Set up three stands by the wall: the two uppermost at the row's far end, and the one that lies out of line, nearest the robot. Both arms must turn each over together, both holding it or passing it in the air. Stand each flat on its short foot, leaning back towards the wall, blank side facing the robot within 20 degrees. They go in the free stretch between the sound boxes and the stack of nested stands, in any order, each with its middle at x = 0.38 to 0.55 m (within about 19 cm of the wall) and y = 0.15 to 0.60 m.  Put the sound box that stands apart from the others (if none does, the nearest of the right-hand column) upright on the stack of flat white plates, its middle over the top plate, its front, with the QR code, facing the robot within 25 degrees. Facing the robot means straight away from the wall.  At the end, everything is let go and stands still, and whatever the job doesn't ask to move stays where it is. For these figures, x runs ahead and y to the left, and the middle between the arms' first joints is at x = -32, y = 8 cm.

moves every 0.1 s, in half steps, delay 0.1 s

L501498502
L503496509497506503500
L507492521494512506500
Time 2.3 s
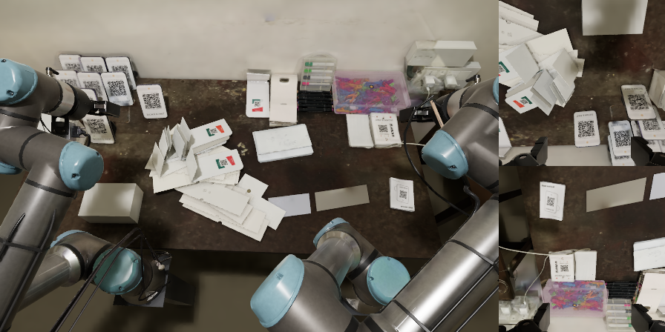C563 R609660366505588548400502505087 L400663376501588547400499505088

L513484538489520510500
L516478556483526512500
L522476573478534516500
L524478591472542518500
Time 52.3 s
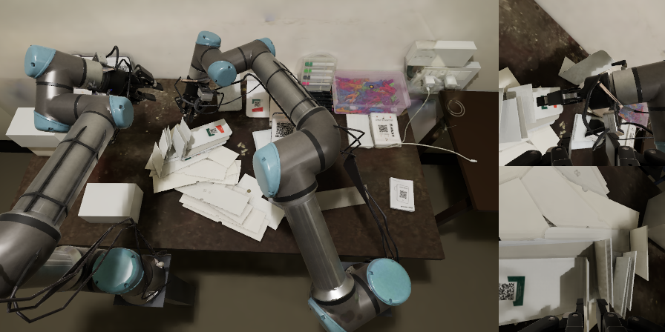C563 R440732419465587466417454467017 L429678407563571532565429527041

hold
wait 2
R497508497
R494516494
R491522490
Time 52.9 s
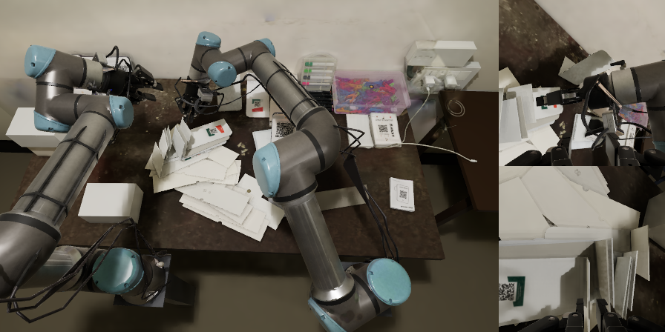C563 R440733419465587466417454467017 L429678407563571532565429527041

R488528489
R487526487
R488526489
R490522489
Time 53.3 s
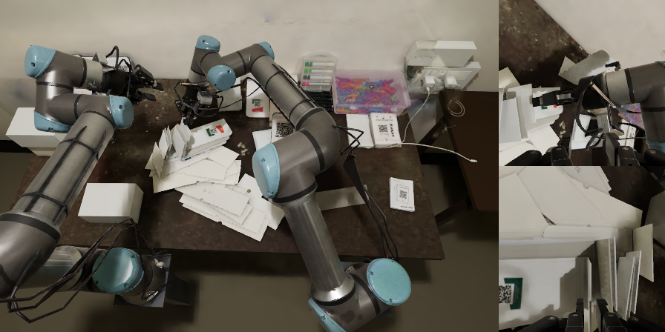C563 R439736418465587467417454467017 L429678407563571532565429527041

R491520490
R494514494
R494508496
R497504497500500500483
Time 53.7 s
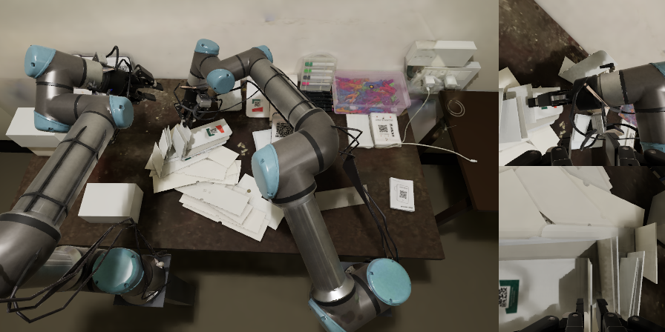C563 R438738417465587467417454467017 L429678407563570532565429527041

R497502497500500500483
R497502497500500500483
hold
R497500499500500500493
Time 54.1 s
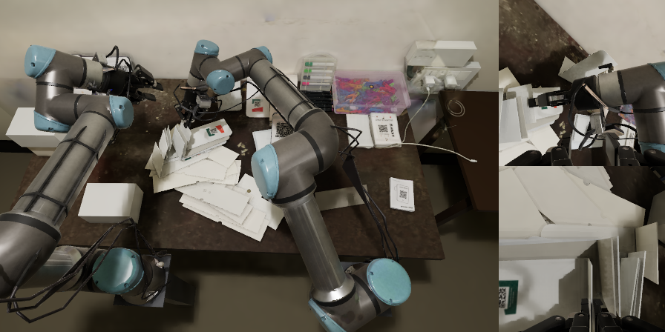C563 R438739417465587467417454467004 L429678407563570532565429527041

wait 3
R506492504
R511484509
R517478513
R523472518
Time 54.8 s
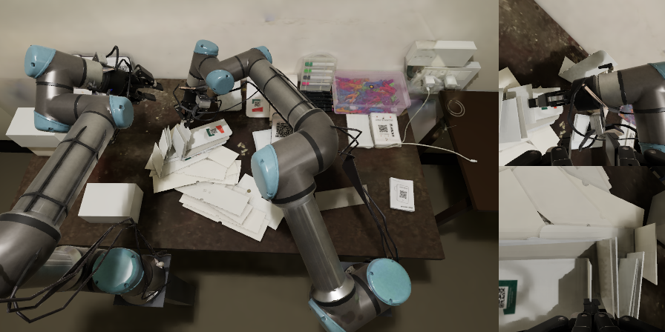C563 R438738416465587466417454467002 L429678407563570532565429527041

R524468522498502501498
R524464522498504501498
R522462522496510501498
R518460523496514499498
